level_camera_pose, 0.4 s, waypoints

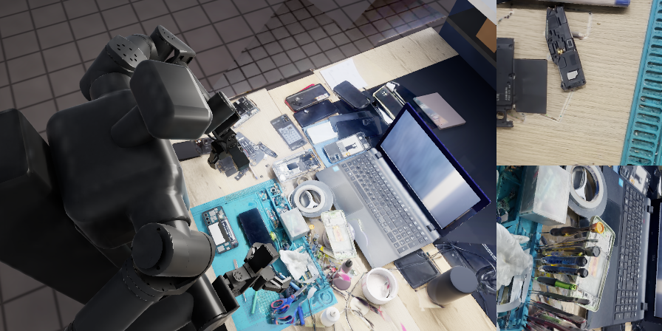R 93 1104 319, 66 60 45, 56 0 -83, 107. L -77 1212 721, 0 100 1, -84 1 -53, 90. Camera 1231, 0 87 50, 100 0 0
R523776330566560545556500417107 L481803430500600501416501447090

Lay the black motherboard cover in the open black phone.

L480807430499600501415500447087
